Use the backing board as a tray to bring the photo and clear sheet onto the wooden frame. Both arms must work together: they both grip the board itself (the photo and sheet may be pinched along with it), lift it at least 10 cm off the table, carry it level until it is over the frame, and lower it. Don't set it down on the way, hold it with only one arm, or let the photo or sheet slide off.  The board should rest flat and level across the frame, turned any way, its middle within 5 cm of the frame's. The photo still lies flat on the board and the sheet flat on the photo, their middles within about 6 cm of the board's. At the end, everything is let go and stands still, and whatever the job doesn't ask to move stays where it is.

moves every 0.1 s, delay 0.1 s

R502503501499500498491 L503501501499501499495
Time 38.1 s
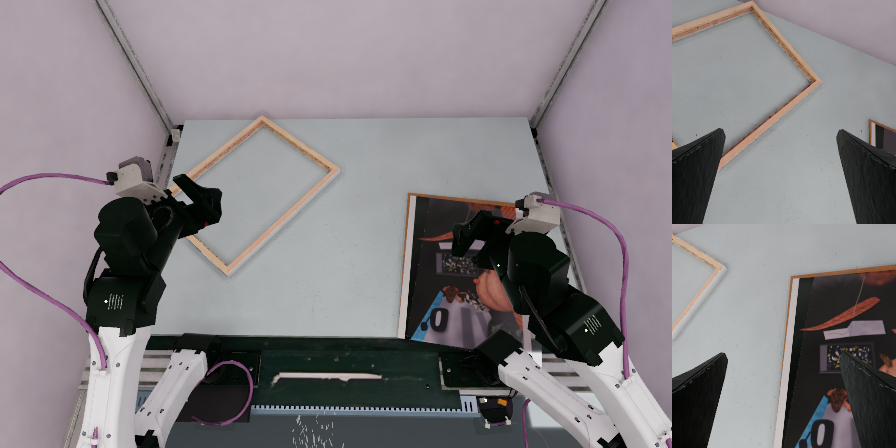C561 R559665344493532595595532497083 L428652357506525597592461505083

R504506502498499497491 L507501501498502498495
R510516504495498492484 L516504504495506496491
R515525507492496487489 L524507506493508494494
R518533507489493483483 L534511509491510492491
R518536506487489481490 L542510509492512491494
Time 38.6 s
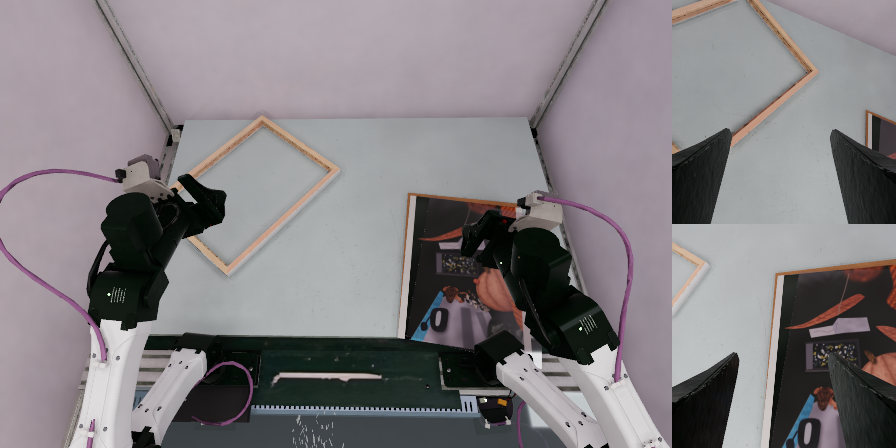C561 R564669346497536593596527492063 L432656359511531594591459503073

R511529503488488484493 L536504507495509492500
R509528501488486485490 L534504508496507492494
R510526500488486486490 L534505510496506491495
R513526499489487487493 L535506511497506491500
R517528498488488487490 L538509514497506491495
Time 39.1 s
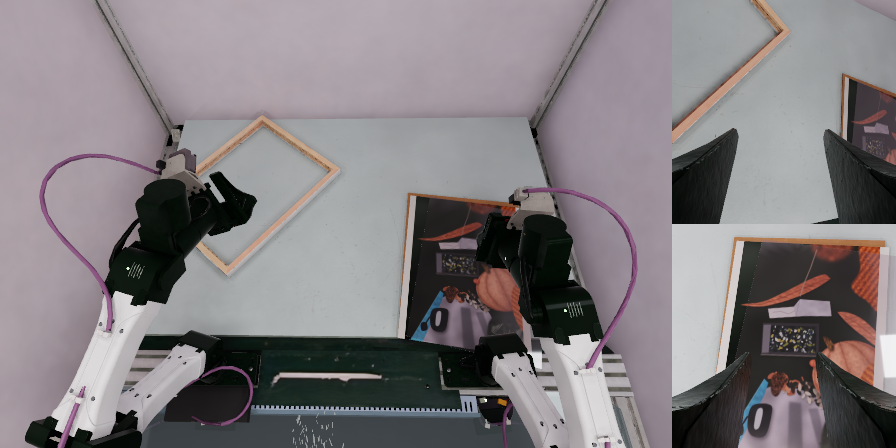C561 R572680347500551586600508495047 L447662360527541587587452496063

R515528496487486487490 L539512514497506491495
R514526496488486488493 L538512514497506491500
R515526494487486489490 L538514514497506491494
R516526492487486489490 L539514514497507491494
R516524492487486490493 L539514513497507491500
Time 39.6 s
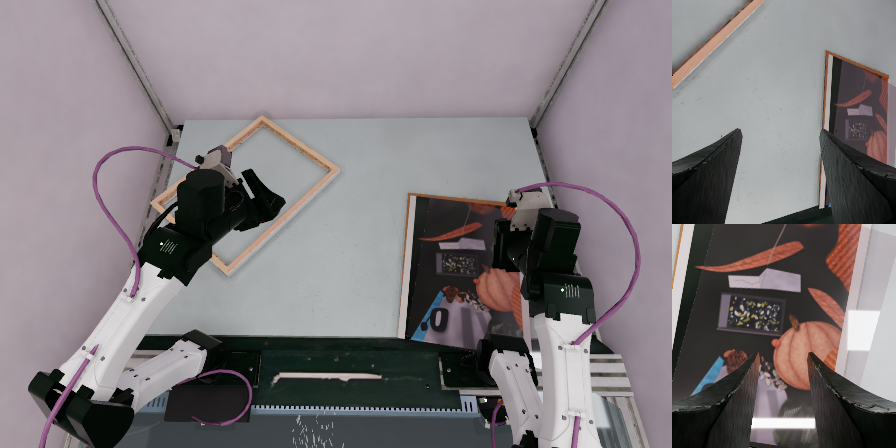C561 R580689346501564576600494503031 L460671365536548580584446494056

R515525490487486491489 L541512512497508489495
R515525489486485492490 L543513512497509489495
R515523488487486493493 L542513510497509489500
R514523486487485494491 L543515510496510489494
R514523485487485495491 L544515509496510489494
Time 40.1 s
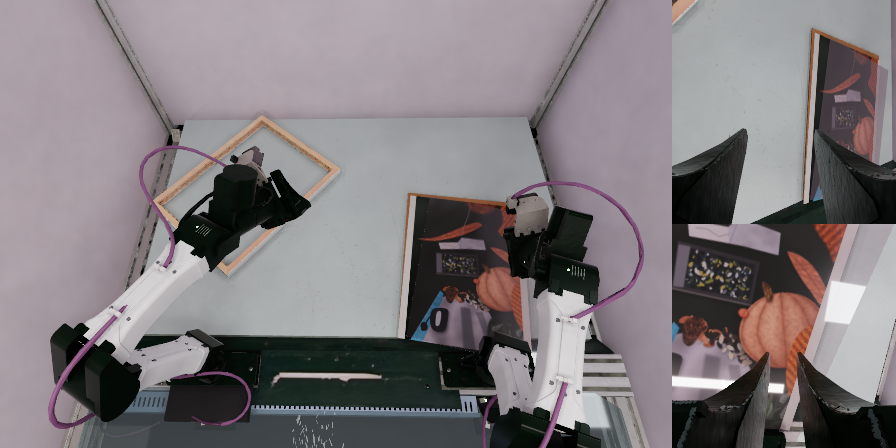C561 R588698343501577564598486515017 L474681369546552572579440493048

R512521485488486496494 L542513509497509489500
R511522483488485497491 L543515508496510489495
R510522482487485498491 L543516508496510488495
R508521482488486498500 L541514508497510488500
R507520481488485499500 L542515508496511488494
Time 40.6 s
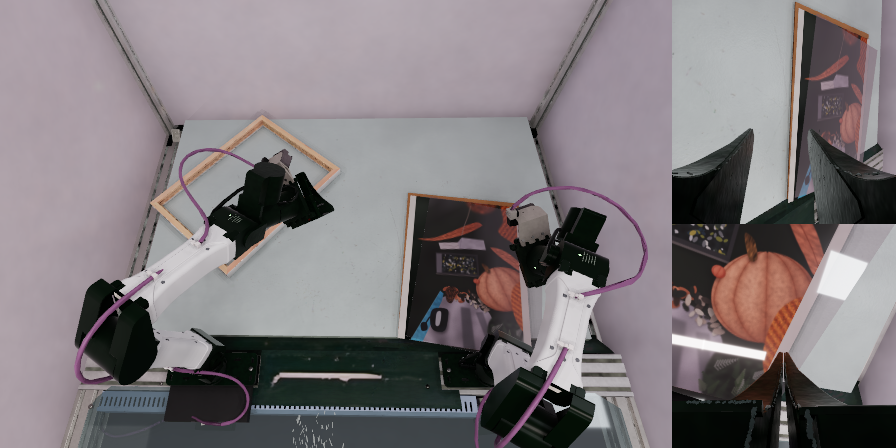C561 R595707338499587549594485529000 L487691372557555562574433492040

R506520480488485500500 L543514507496511488495
R506520480489487501500 L541512507497511488500
R504520478489487502500 L543511507497511488500
R503520477489486502500 L545506509498511486500
R502518478489487503500 L543501511499511486500
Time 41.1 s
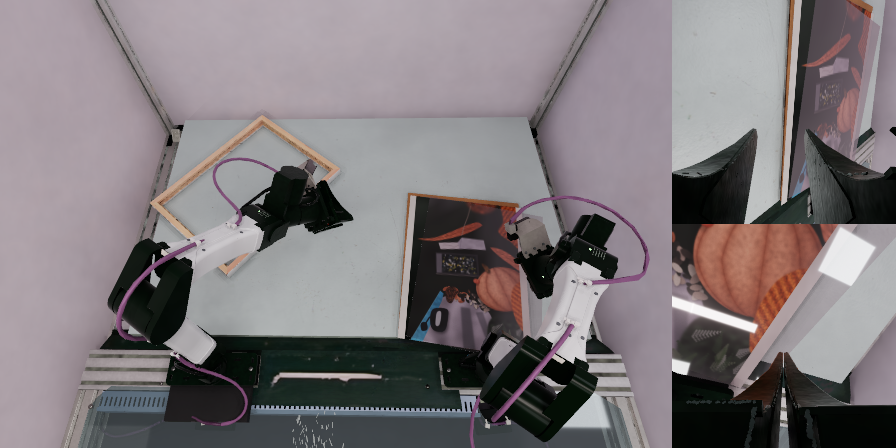C561 R599713332495593536590488543000 L498705374566558549568427494035

R500518477489487504500 L544501512499511486500
R500518476489487504500 L544502511499511485500
R499517476490488504500 L542501510499511486500
R498517475490488504500 L542505508498512486500
R496517474490487505500 L542507508497512486500
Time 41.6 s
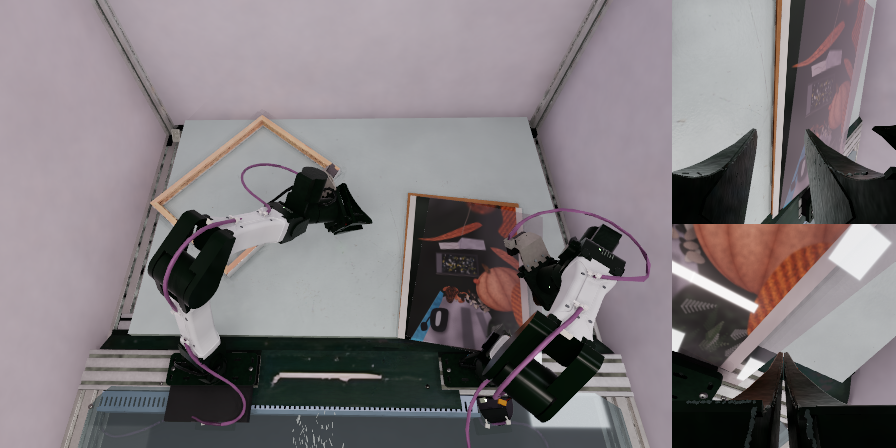C561 R602720326489596525584495554000 L511716377575555537561421495035

R496515476491489505500 L539503508498511487500
R493514476491489506500 L536504505498511487500
R492512478492490506500 L532501503498511487500
R491511479493490506500 L529499504499511487500
R491509480493492506500 L525497503499510489500
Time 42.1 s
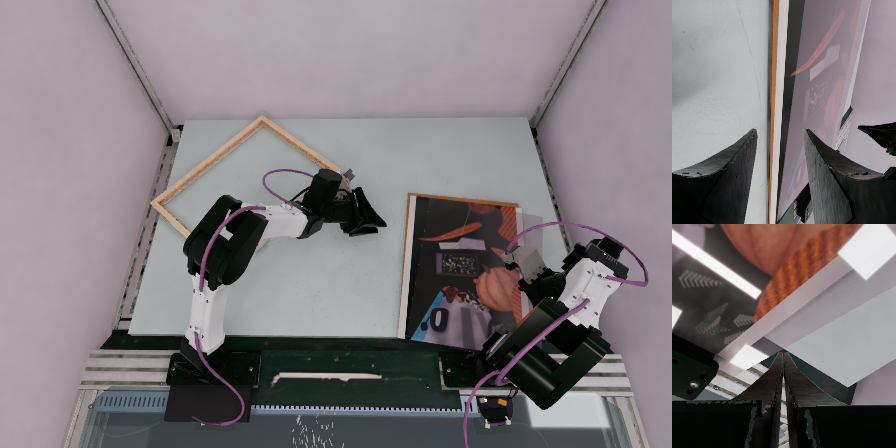C561 R603725320484597516578502563000 L521725379582551526553415496035

R490508482494493506500 L521495502499509490500
R489507483495494506500 L519493501499509490500
R489506484495494506500 L517492501499508490500
R489505484495495506500 L515494501499508491500
R489505485495495506500 L513494501499508492500
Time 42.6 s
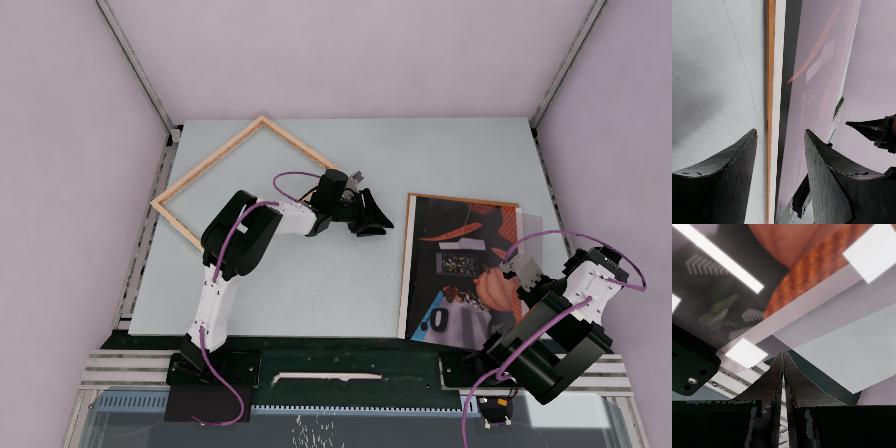C561 R602727317482598512573506568000 L526729380587546518547412497035

R488504486495497506500 L511492501500506493500
R488504486495497506500 L511491501500506492500
R488503486496497506500 L510492501500506492500
R488503487496497506500 L509492502500506493500
R488502488496498506500 L507492501501505494500
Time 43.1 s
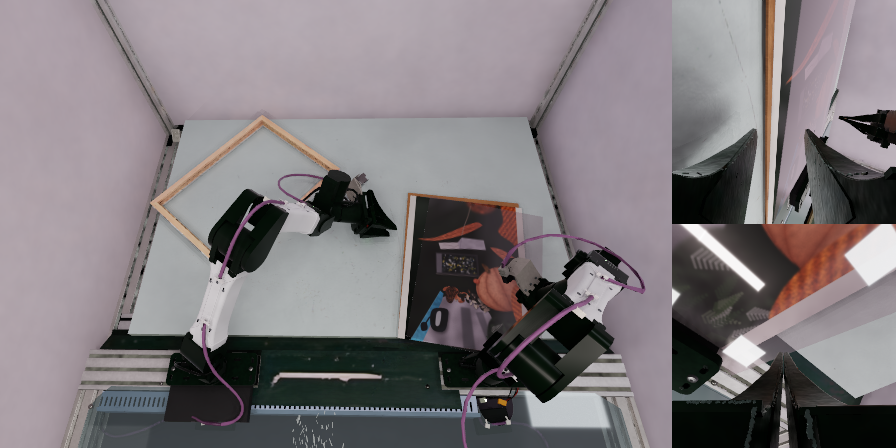C561 R602729316480598510571507570000 L528730380589543513544410498035

R489501489496498505500 L506489501502504495500
R489500490496499505500 L506488502502504495500
R489500490496499505500 L505488502502503495500
R489500490496499505500 L505488502502503495500
R490500491497499505500 L504491502502503496500
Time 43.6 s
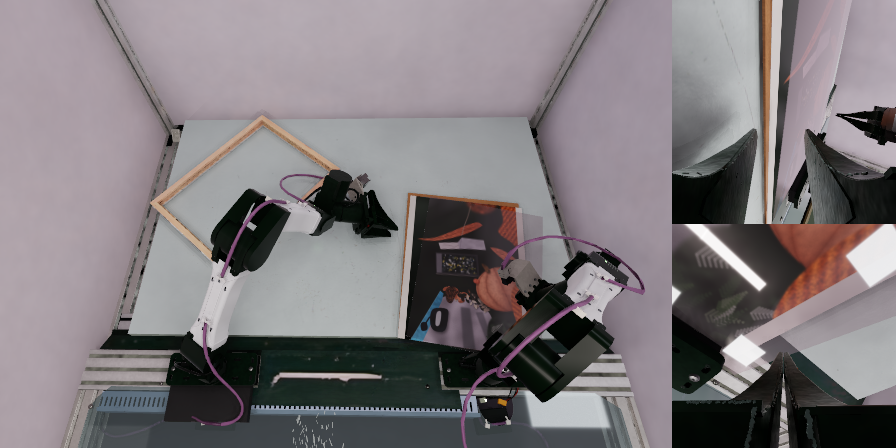C561 R601729315479597509570509571000 L529730379590541511542409498035

R492500493498500504500 L503494502502502498500
R496500496 L501498501
R498500499
L499502500
L499502500
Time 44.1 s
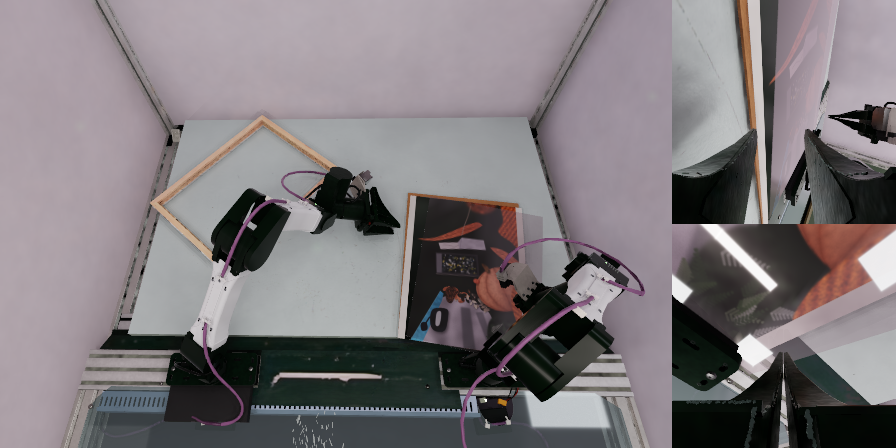C561 R599729312475597506569513571000 L530728380592538509539408496035

L499502500
L499503500
L499503500
L499502500
L499502500
L499502500
L499502500
L499502500
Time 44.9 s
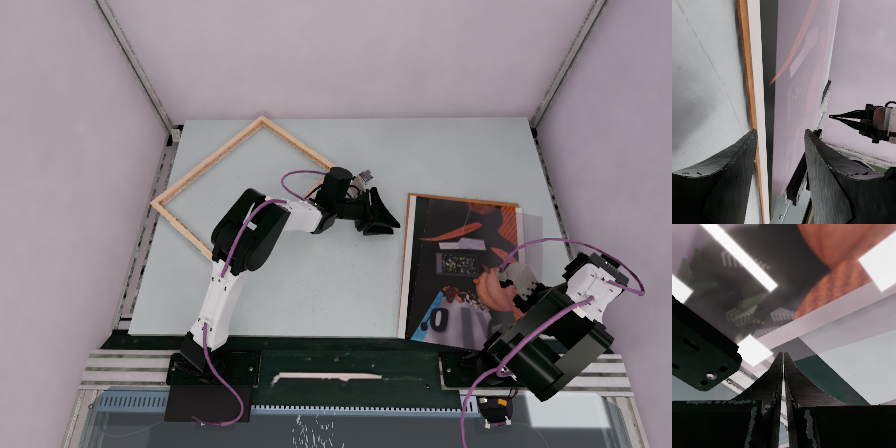C561 R599729312475597506569513571000 L530728380592538509539408495035

L499502500
L499502500
L499502500
L499502500
L499502500
R501510502 L503508500
R501519504 L508513499
R501519504 L508512499
R502517505 L511511500
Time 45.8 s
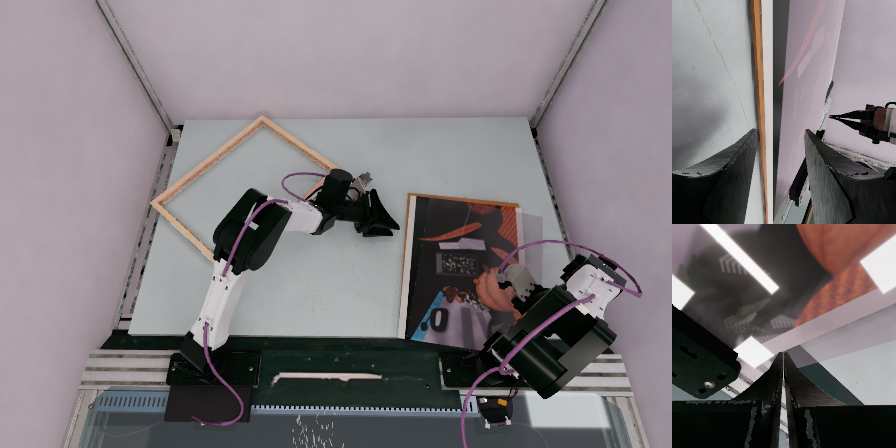C561 R598732312473596505569515571000 L530731379591540509541409497035

R504513506502500497500 L514504502502499497500
R503510505 L515498503503499497500
R502510504 L514499501502500497500
R502510504 L511500499
R501511503 L510501499
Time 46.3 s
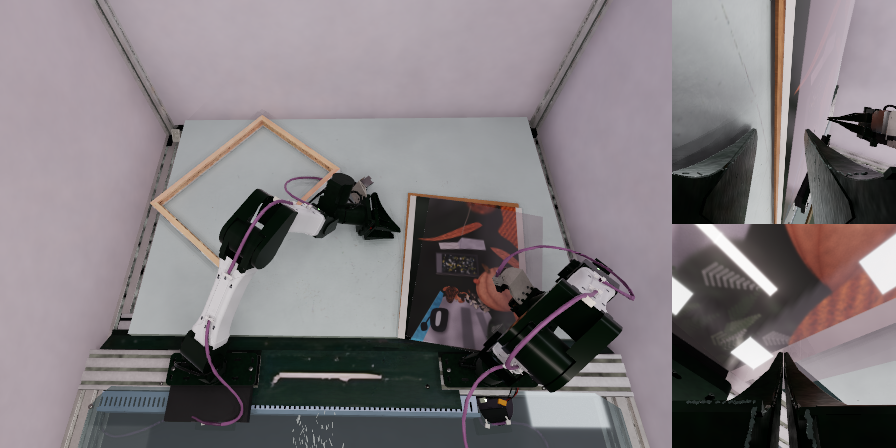C561 R599736312474596506570514571000 L531735380591539510540408497034

R500514502 L509502498
R499516501501499500500 L509503498
R500519502 L509504497
R500521502 L508505497
R501520504 L508505497
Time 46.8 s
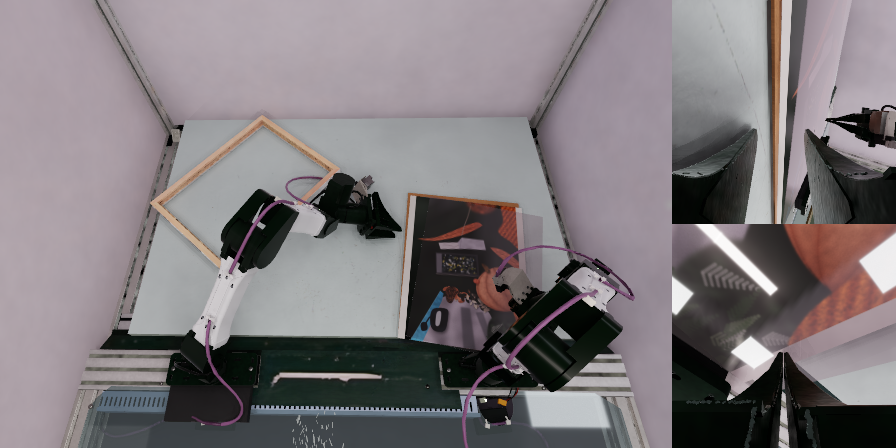C561 R599737312474596506570514570000 L532735381592538510539408496034

R501519504502498498500 L507505496
R501519504502498498500 L507505496
R501519504502498498500 L506505496
R502519504 L506505496
R502519503 L506505496
R502519504 L504505496
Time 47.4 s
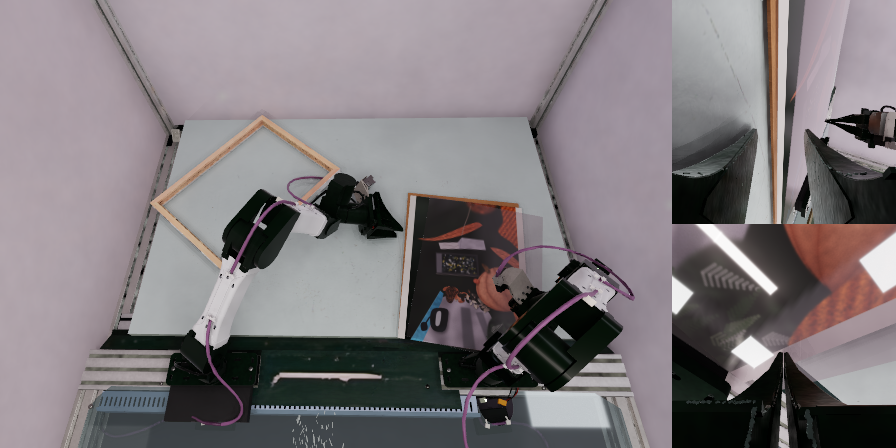C561 R599737312474596506570514570000 L533735381592537510538408495034

R501519504 L501505497
R501519504502498498500 L499505498
R502519504 L498505498
R502519503 L498505498
R502522504 L498505498
R502525504502499498500 L498505498
R501526504502499498500 L498504498
R502525504502499498500 L498504498
R502525504502499498500 L499504498
R502525504502499498500 L498504498
R501525504502499498500 L498504498
R501525504502499498500 L498504498
R501525503502499498500 L498504498
R502525503502499498500 L499504498
R502525503502499498500 L498504498
R500500500500500500500 L498504498
L498504498
R500500500 L499504498
R499501499 L499504498
L499504498
R499500499 L498504498
R499499499 L498504498
R499498500 L498504498
R499497500 L499504498
R499497500 L498504498
R499485503 L498504498
R499473506 L498504498
R502471520 L498504498
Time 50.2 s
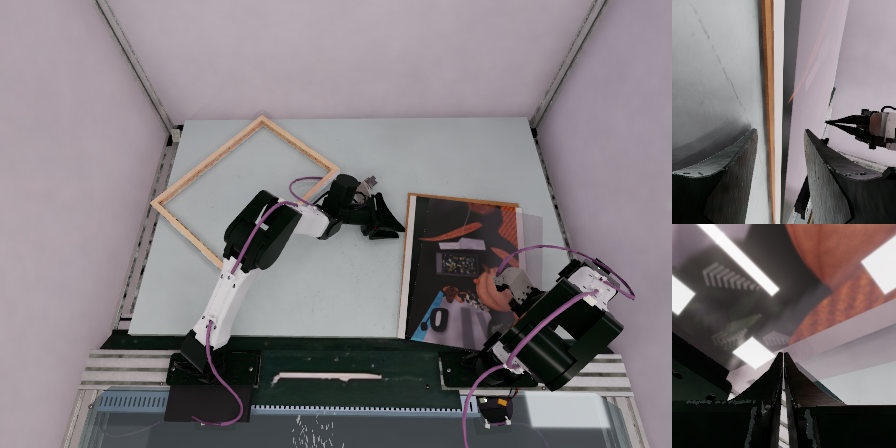C561 R599736312474596506570515570000 L534735380592537510538408495034

R505474534502500499500 L498504498
R503481542 L498504498
R501488533 L498504498
R503490535501504500500 L499504498
R505491540502504498500 L498504498
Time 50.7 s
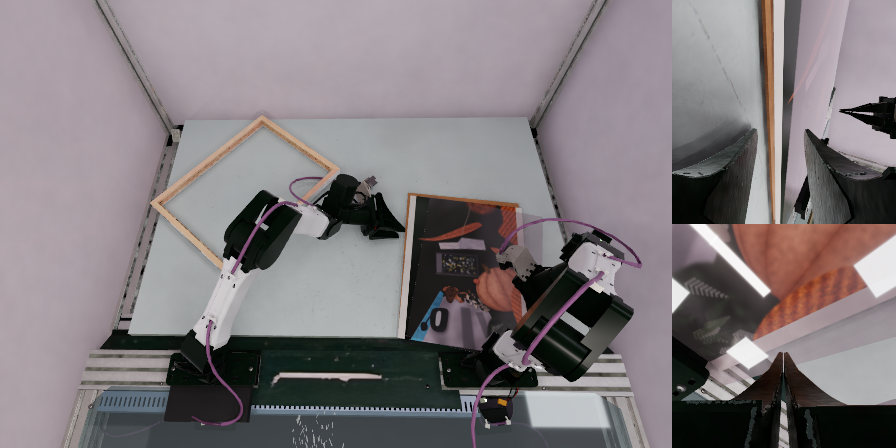C561 R601729324473596506568514572000 L534735380592537510538408495034

R507491549503503497500 L498504498
R507492541503503497500 L498504498
R508493541504503497500 L498504498
R508492543504503497500 L499504498
R509492551504502497500 L498504498
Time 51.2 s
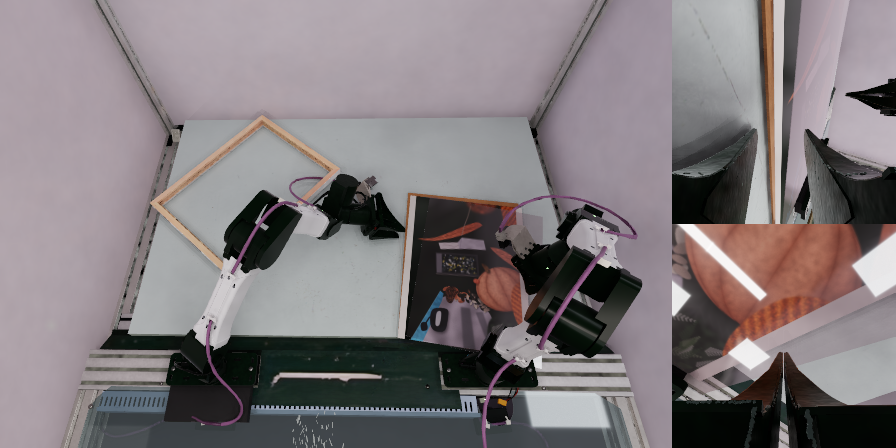C561 R602728336474596506569514571000 L534735380592537510538408495034

R510492556504502497500 L498504498
R509492556504502497500 L498504498
R508492553504502497500 L498504498
R507493553505502498500 L499504498
R507493553505502498500 L499504498
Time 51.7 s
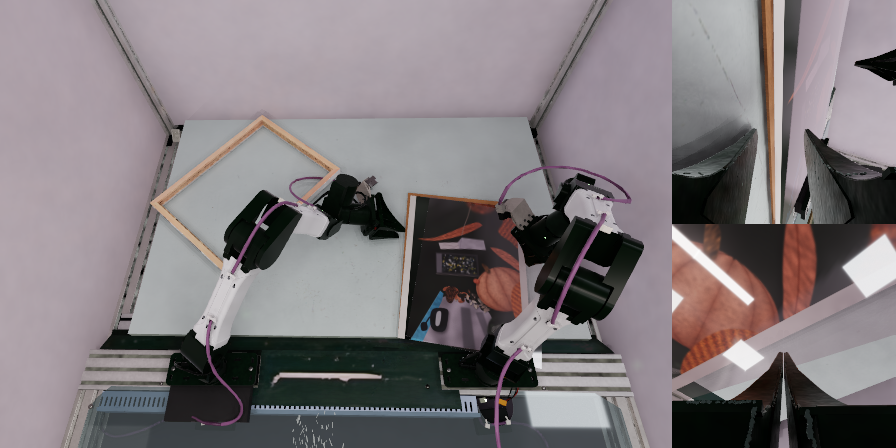C561 R606727354476597508570511571000 L534735380592537510538408495034

R506494551504502498500 L498504498
R505494551504501498500 L498504498
R504494550503501498500 L498504498
R503494545503501498500 L498504498
R502495544502501498500 L498504498
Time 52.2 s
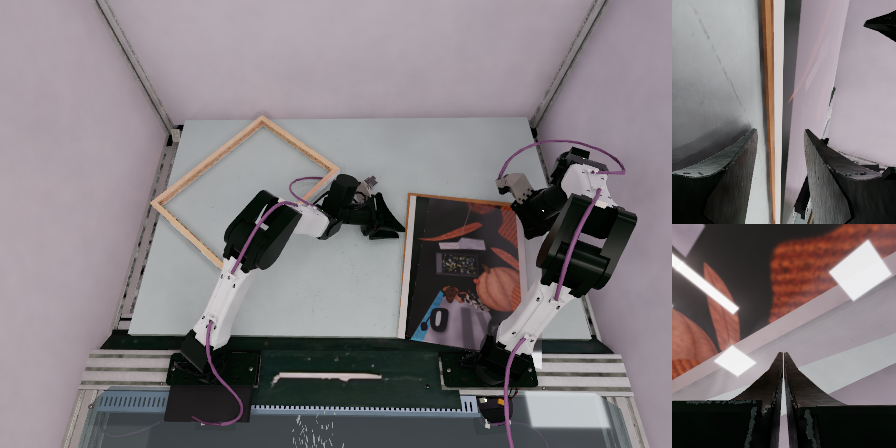C561 R610727373478597512570507571000 L534735380592537510538408495034

R501495544 L498504498
R501495539501501498500 L498504498
R501496538 L499504498
R500496531501501498500 L498504498
R501495531 L498504498
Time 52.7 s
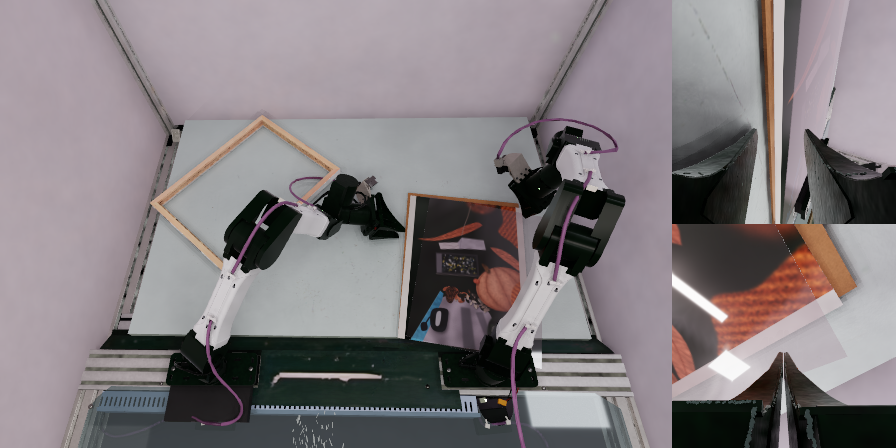C561 R612728388479597514571505571000 L534735380592537510538408495034

R500496524 L498504498
R499496520 L498504498
R498496517501501498500 L498504498
R498496516 L498504498
R497496515 L499504498
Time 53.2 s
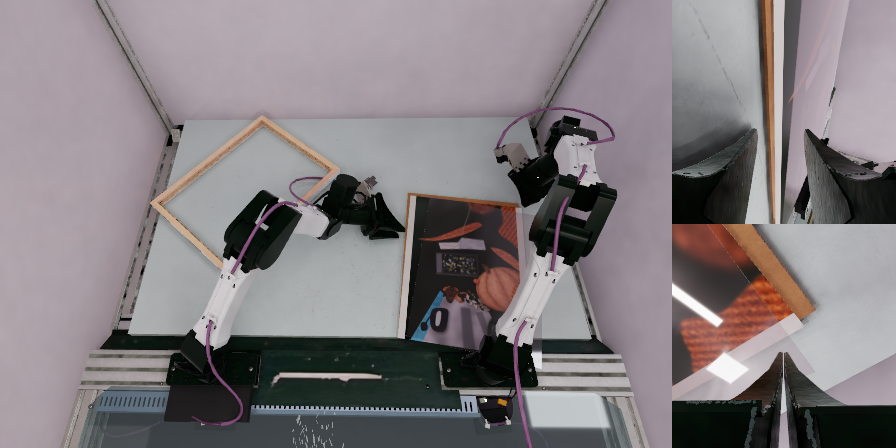C561 R614729396479597515571504570000 L534735380592537510538408495034

R498495516 L498504498
R498495514 L498504498
R498497513 L498504498
R497499511501500497500 L498504498
R497498510501500497500 L498504498
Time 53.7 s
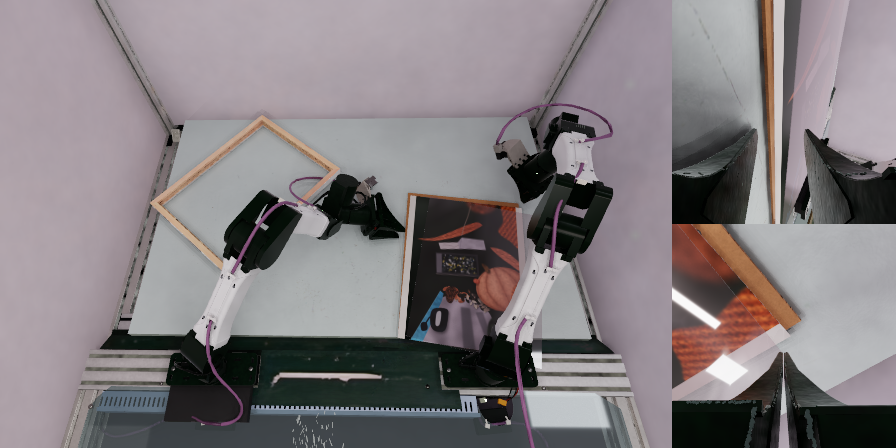C561 R614729399479597516571504570000 L534735380592537510538408495034

R497497509502500497500 L498504498
R498496509502500497500 L498504498
R499496508502500497500 L498504498
R498496507501500497500 L498504498
R498496507501500497500 L498504498
R499496507501500497500 L498504498
R500496505 L498504498
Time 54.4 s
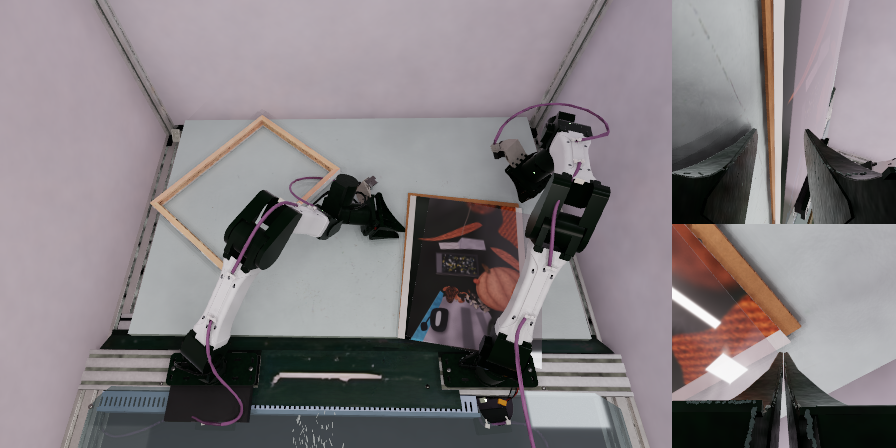C561 R613730400480597516571503570000 L534735380592537510538408495034

R502498502 L498504498
R502499500 L498504498
L498504498
L498504498
L498504498
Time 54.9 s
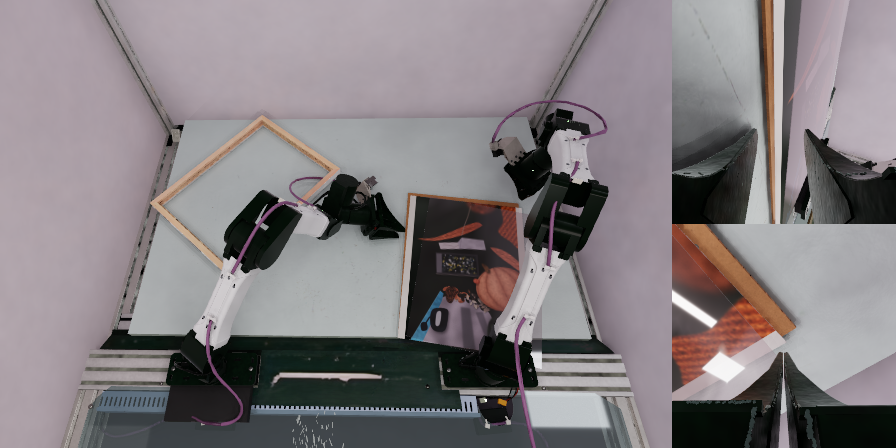C561 R613729401482597516571501570000 L534735380592537510538408495034

L498504498
L498504498
R497510502 L498504498
R494520503 L499504498
R494524503 L498504498
R494527501 L498504498
R494531495496500502500 L498504498
R495534490494500502500 L498504498
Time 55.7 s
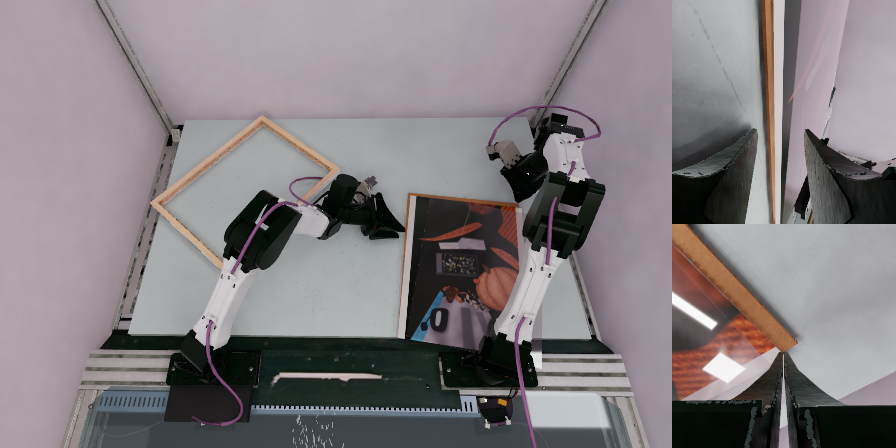C561 R612734402482597516571502570000 L534735380592537510538408495034

R494536486491500503500 L498504498
R493535484490500503500 L498504498
R492535482489500504500 L498504498
R493535482489500504500 L498504498
R492539479488500504500 L498504498
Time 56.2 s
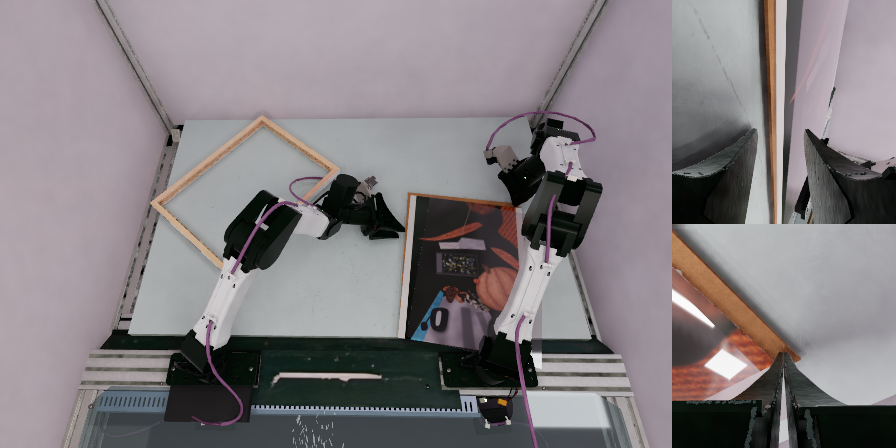C561 R612738402481597514571504570000 L534735380592537510538408495034

R491543477487500504500 L498504498
R491545476487500505500 L498504498
R490548475486500505500 L498504498
R490550473485500505500 L498504498
R489551472484500505500 L498504498
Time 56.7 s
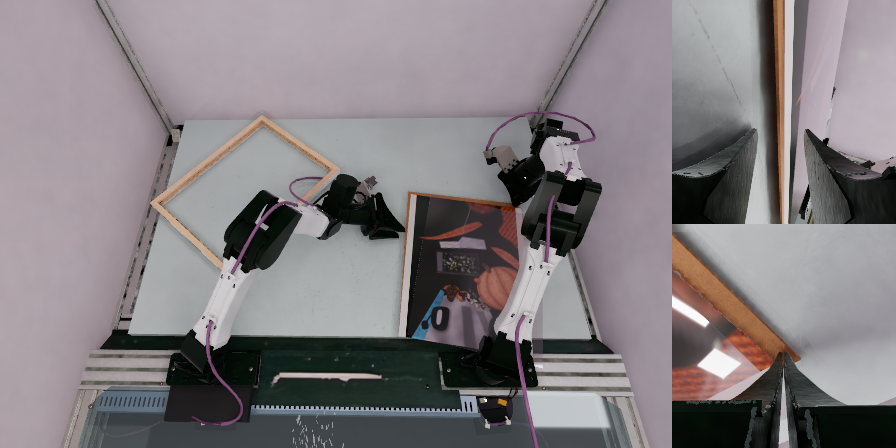C561 R612738402481597513572505570000 L534735380592537510538408495034

R489554470484500506500 L499504498
R489554470484500506500 L498504498
R489554471484499505500 L498504498
R489554471484499505500 L498504498
R489554470484500505500 L498504498
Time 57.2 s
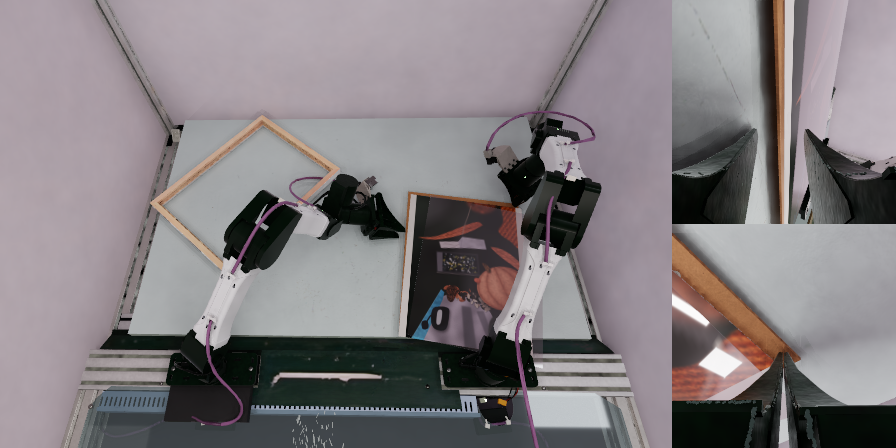C561 R612738402481597512572505570000 L534735380592537510538408495034

R489554470485500505500 L498504498
R489554470485499505500 L498504498
R489554470485499505500 L498504498
R489553471485499505500 L498504498
R489554471485499505500 L498504498
R489554470485499505500 L505505497
R489554470485499505500 L511505496
R489554470485499505500 L517505495
R489554471485500505500 L522505494
R489554471485500505500 L521505494
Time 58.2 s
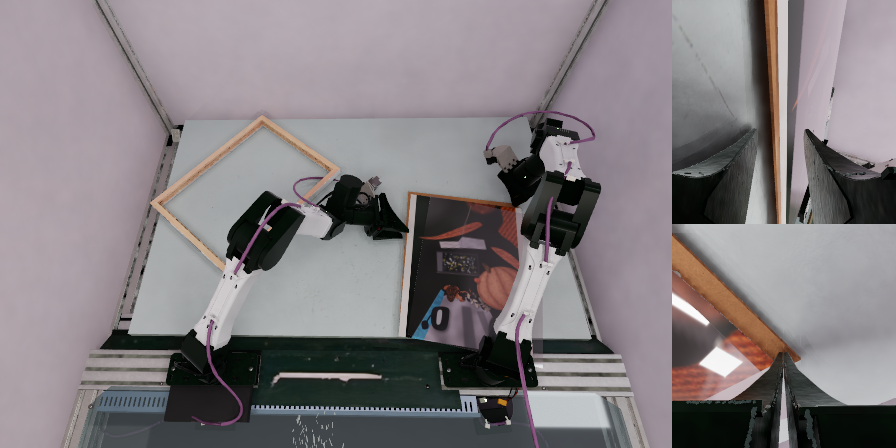C561 R612738402481597512572506570000 L538735380593537509537407495033

R489554471485499505500 L520504495
R491543476488499504500 L512503497499498502500
R492532481492499503500 L505502499499498503500
R494522486495499502500 L501502500499498502483
R496512491499499501500 L500502500499498502483
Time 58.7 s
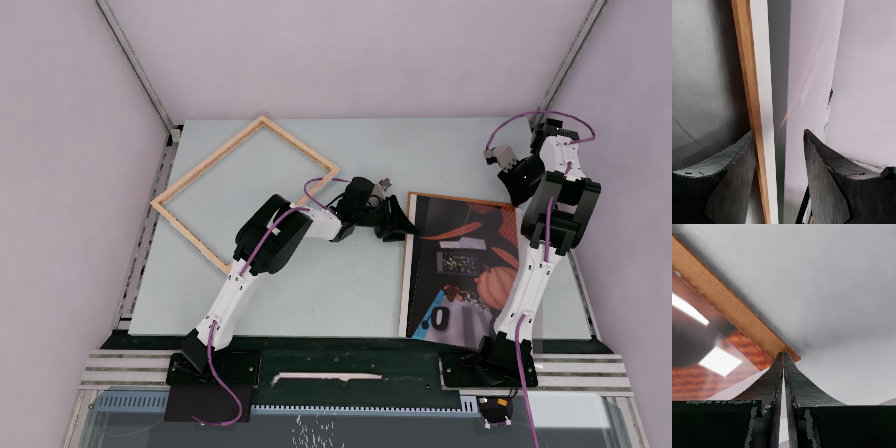C561 R612738402481597512572505570000 L543735378593537509537407495031

R497501496501499500500 L500501500499499500471
R499491501504499499500 L501496500500499497483
R499479501504499499500 L501495500500500494487
R498468501504499500500 L500496500499499492487
R496468501506498498514 L498497500498499491487
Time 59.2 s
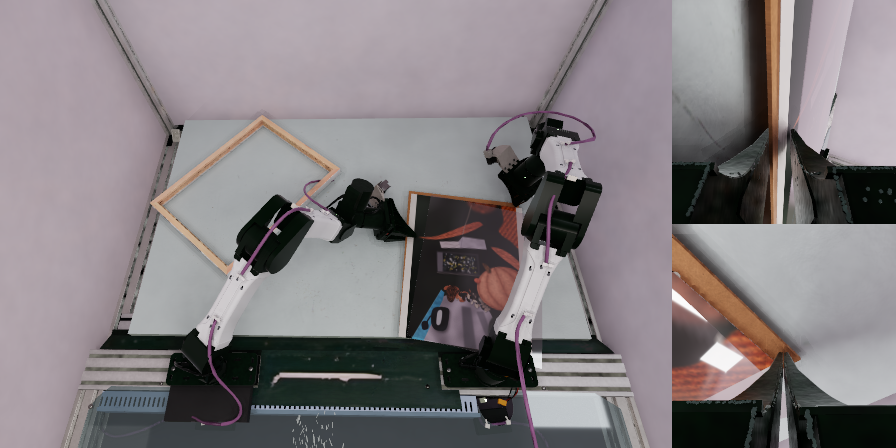C561 R612738402482597514572504570000 L543737378592538510538408496013

R494466503510496496507 L496498500498499491490
R488467501512495495508 L496497500498499493490
R482471500514493494500 L495497500498499494490
R476475502515493493506 L494498502498499496490
R473479502516492492505 L494498503498500498490
